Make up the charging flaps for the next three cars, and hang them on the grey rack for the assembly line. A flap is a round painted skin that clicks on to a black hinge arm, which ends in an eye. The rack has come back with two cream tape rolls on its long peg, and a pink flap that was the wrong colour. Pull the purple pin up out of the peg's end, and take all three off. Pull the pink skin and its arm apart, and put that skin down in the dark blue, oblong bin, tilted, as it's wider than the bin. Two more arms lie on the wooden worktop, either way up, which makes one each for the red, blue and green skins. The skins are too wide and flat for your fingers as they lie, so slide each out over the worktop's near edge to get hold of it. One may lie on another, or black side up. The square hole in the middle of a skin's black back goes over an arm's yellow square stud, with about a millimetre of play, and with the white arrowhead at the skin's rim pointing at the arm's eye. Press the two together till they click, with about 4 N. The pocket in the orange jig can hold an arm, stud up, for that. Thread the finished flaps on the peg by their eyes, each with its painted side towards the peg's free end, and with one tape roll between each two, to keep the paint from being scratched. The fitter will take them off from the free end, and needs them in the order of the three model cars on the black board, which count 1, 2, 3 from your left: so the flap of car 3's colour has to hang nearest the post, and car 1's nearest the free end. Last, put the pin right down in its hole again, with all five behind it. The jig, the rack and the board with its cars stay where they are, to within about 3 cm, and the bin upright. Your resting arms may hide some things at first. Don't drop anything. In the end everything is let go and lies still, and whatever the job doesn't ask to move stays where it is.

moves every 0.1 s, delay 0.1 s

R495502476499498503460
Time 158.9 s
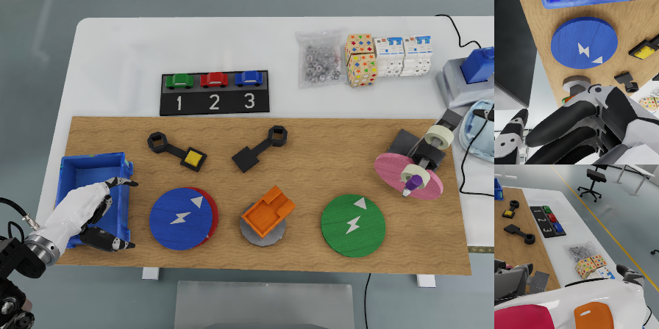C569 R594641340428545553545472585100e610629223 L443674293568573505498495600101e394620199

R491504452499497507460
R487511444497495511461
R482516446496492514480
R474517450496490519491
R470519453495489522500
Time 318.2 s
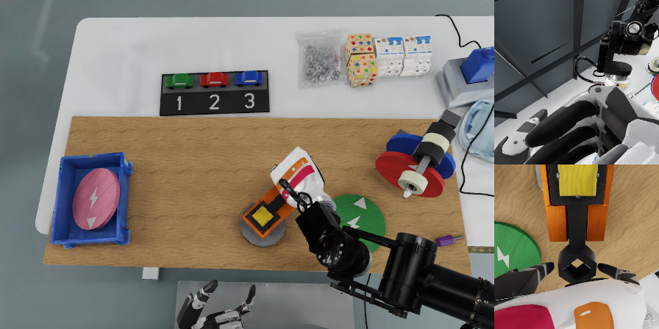C569 R519694312516596521430496571055e583632250 L490664261538449577582557497063e400630212

hold
hold
hold
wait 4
R498487498
R497473495
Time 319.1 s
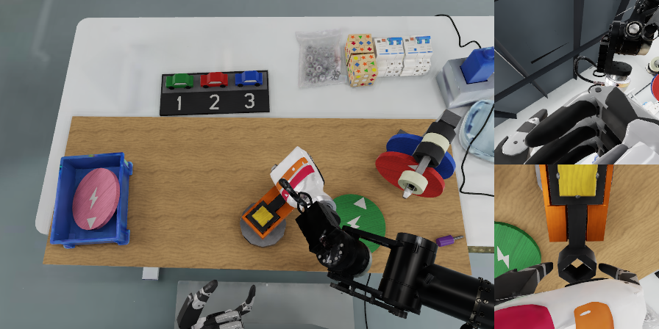C569 R519693312517596521430497571056e583631250 L490664261538449577582557497063e400630212

R511482505495505502523
R527499513490509503523
R541512510487512502528e512502492
R544517502486513502521e513506488
R544522484485513502511
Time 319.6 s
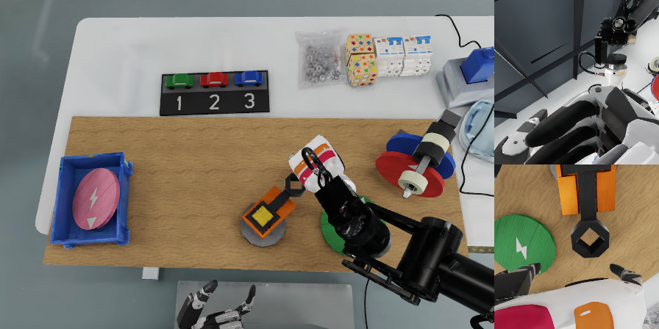C569 R529691314514599504439506579088e587630249 L490664261538449577582557497063e400630212

R541521472486512502500
R531525475490509502500
R522530482493506501500
R511520490496503501500
R505507496e500506494
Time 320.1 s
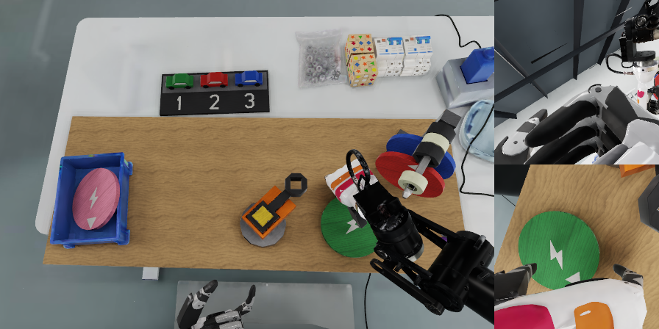C569 R544703304510598483452520586092e594633242 L490664261538449577582557497063e400630212

Re499504497
hold
hold
hold
R499509498
R499518497
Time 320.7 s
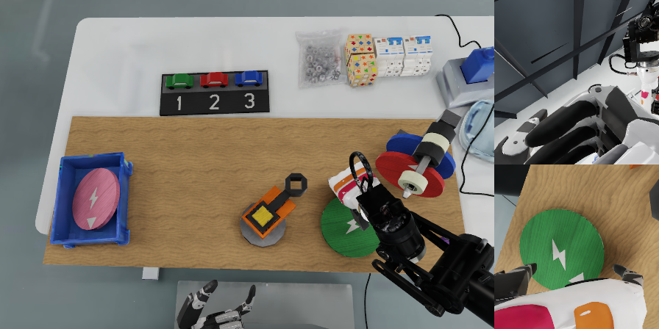C569 R545704303510598483453520586092e594634240 L490664261538449577582557497063e400630212

R501519496
R501513498
R503507496
R506503493
R510501492e507504488
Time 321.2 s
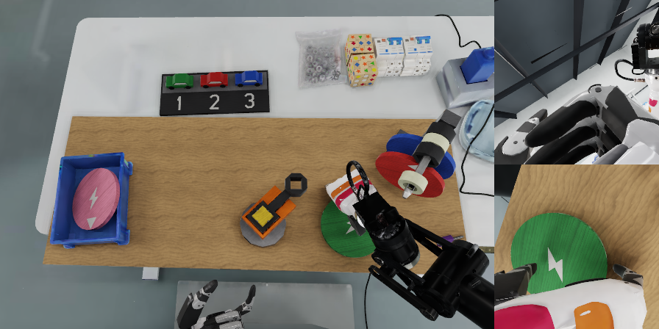C569 R545710301509598482452520586092e593636239 L490664261538449577582557497063e400630212

R514500492e509504487
R515501489
R518501489
R518500489
R518500489
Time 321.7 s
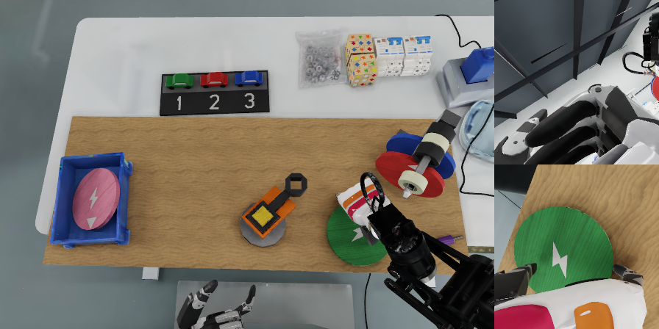C569 R550710296509598482452520586092e598636233 L490664261538449577582557497063e400630212

R517501489
R517501488
R517500488
R517500488
R517500487
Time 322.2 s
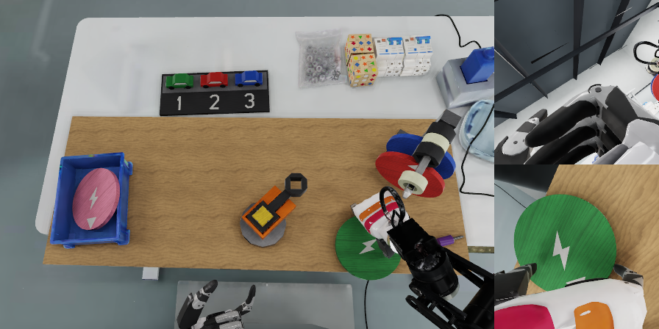C569 R558710290509598482452520586093e604633227 L490664261538449577582557497063e400630212

R517501487
R516501487
R516500487
R511500491
R506500497
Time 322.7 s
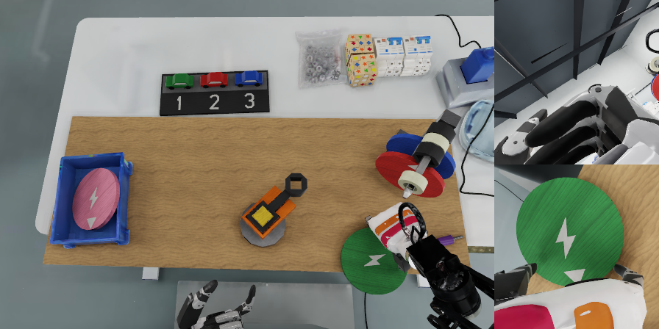C569 R564710284509598482452520586093e609630222 L490664261538449577582557497063e400630212

R502500500
hold
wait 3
R501488505
R501477511
R501473506497508505496
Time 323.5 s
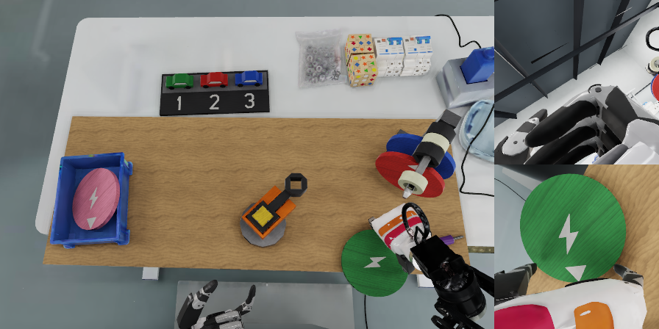C569 R565708284510598481453521586093e610629221 L490664261538449577582557497063e400630212

R502476495492516509500
R505483487488522513494
R505488483486525515495
R506491481485526515491e501506481
R505491481485527516493e502503482
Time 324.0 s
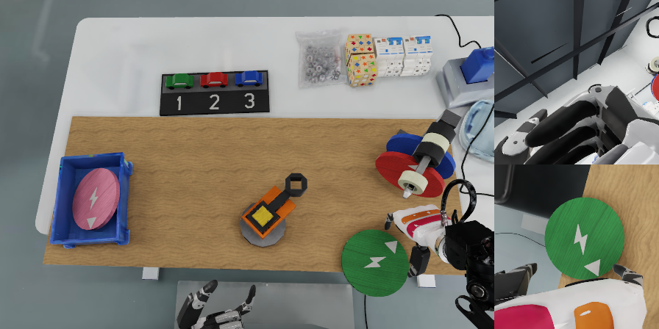C569 R567697280480592465479531593089e613627218 L490664261538449577582557497064e400630212

R504491481485527517491
R507491482485527516493
R511491482485527514490e520456500
R513489484485526513494
R511490484485526514491
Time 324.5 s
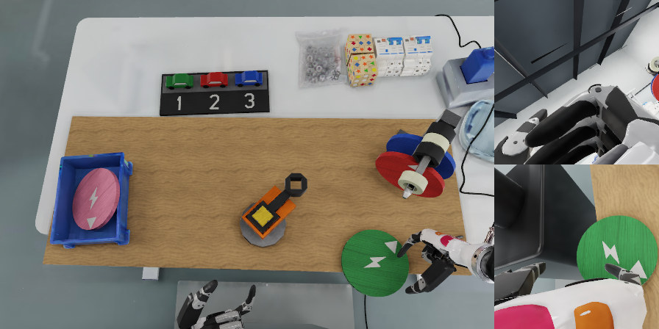C569 R567692270435567464510555583071e619617213 L490664261538449577582557497064e400630212

R510491482485527514493
R509493480484527515491e508473488
R508493480484527515494e507471490
R511495484485526513490
R509498484485526514493
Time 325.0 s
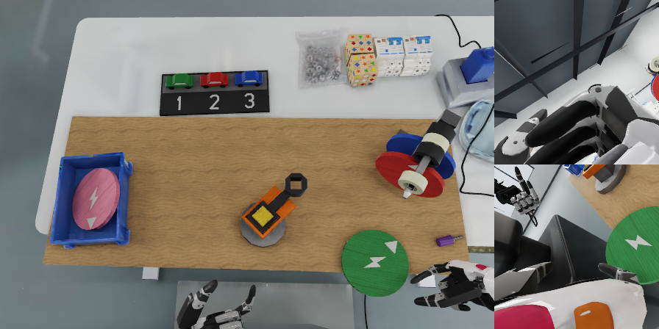C569 R570687261407536488524580555054e622606206 L490664261538449577582557497064e400630212

R508503485485525514491
R508506487485525514494e501492496
R506513491486524514495e500501500
R507518495487523513500
R503531505488521513500
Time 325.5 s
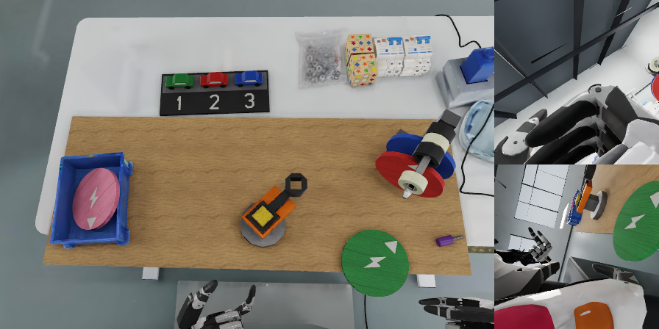C569 R573689256404512526518596522040e622605203 L490664261538449577582557497064e400630212

R502545509488519512500
R499554516490518512500
R499559521490517511500e472559525
R496537513494510507500e481534521
R495511507
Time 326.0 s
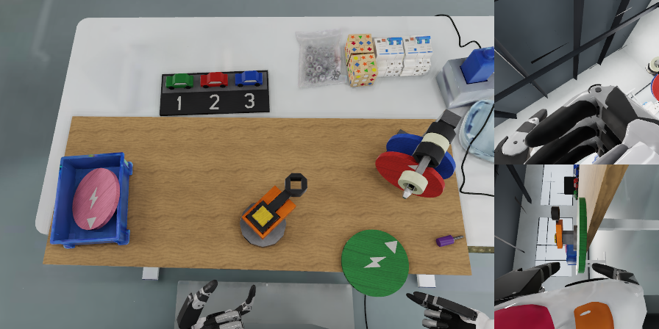C569 R576713262417502555502600500040e615626207 L490664261538449577582557497064e400630212

R499500503
hold
hold
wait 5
R489500506
R479499513
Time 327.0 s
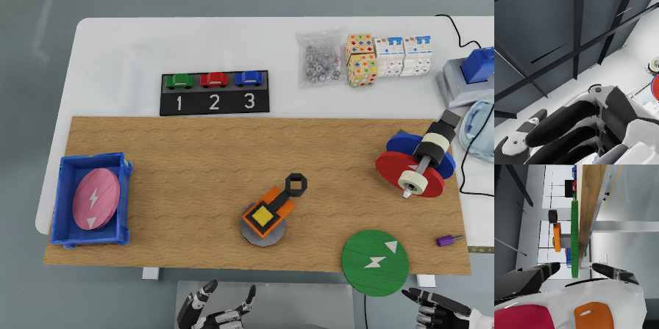C569 R574714263417501556501600499039e614628210 L490664261538449577582557497064e400630212

R479498513501501501495
R486499509501501500495
R494500504500500500467e501496509
R498500501500499500469e501496509
R503500501
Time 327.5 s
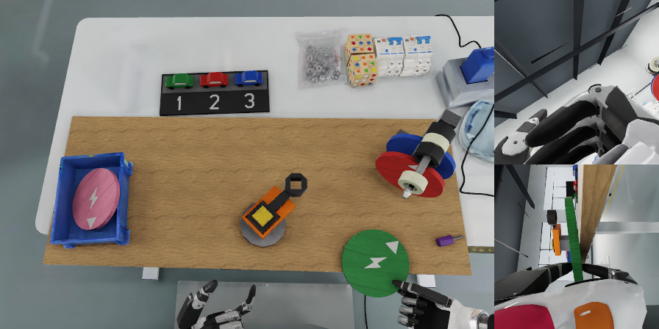C569 R567714267418500557499600499009e613629212 L490664261538449577582557497064e400630212

R503500502
hold
hold
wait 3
R499486500
R497472501
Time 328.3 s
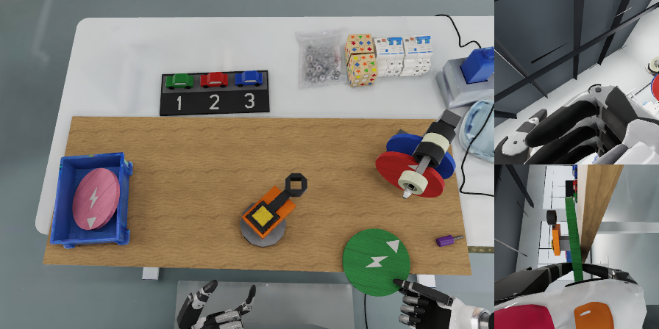C569 R567713268417501556501600499009e614627213 L490664261538449577582557497064e400630212

R480463508
R464463513
R451461517501498502496
R449462518e501490517
R445464520e496496522
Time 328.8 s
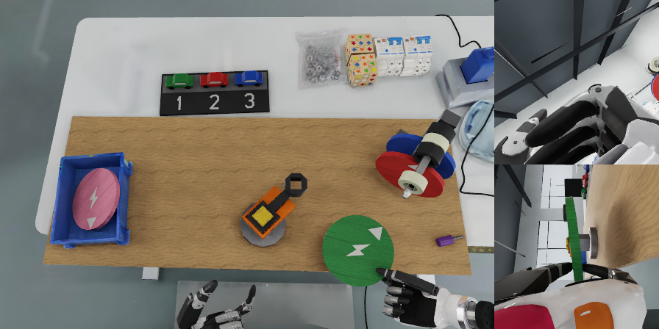C569 R553697273417502556501600498009e617619215 L490664261538449577582557497064e400630212

R444469519502497501496
R439473520502497502496
R436477521501497502496
R436482520501497502496
R437485520501497502496
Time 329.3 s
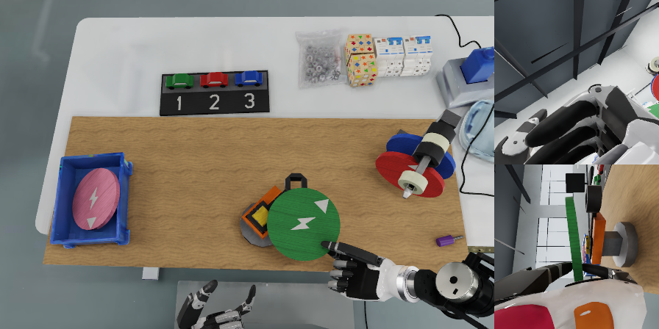C569 R525685283416503554502600499009e611623227 L490664261538449577582557497064e400630212

R457502513
R475516507
R491519501
R495510498
R498504499
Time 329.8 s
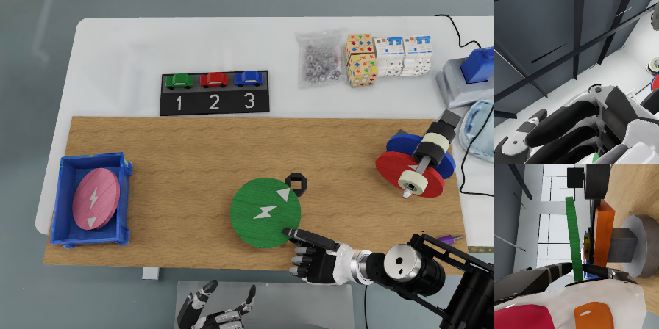C569 R511689288415501552501600500009e601631235 L490664261538449577582557497064e400630212

R498501499e500497503
R498499499e500497503
R499498500
R499498500
R498498500
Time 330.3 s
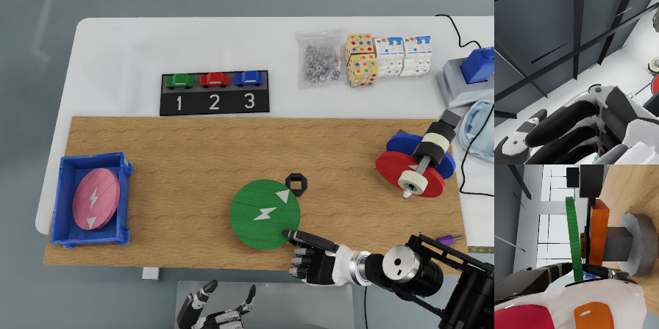C569 R511690288415501552501600499009e601631236 L490664261538449577582557497064e400630212

R499498500
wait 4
R498499500493501501496
R496498499487501501496
R497499501492500500496
R498500502
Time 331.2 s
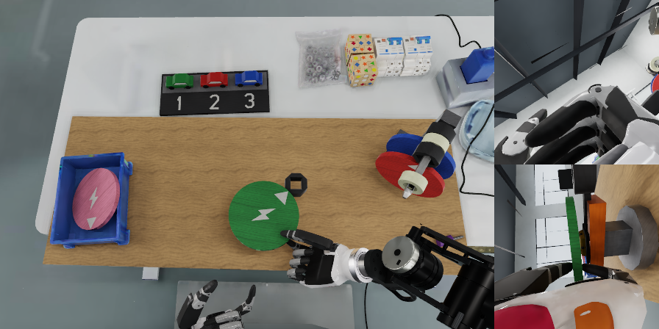C569 R510689287415506553500599489009e600630238 L490664261538449577582557497064e400630212

R500503500e499492508
R500503499e500491509
R502502501
hold
hold
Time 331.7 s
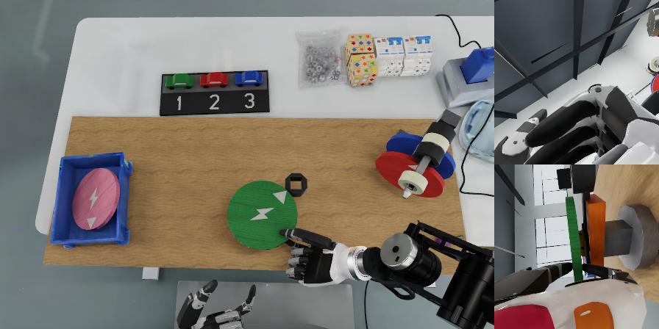C569 R509690287415506552500599488009e600628240 L490664261538449577582557497064e400630212

hold
R501503500
R501503501
R500503500
R499504499
R499505499e498496505
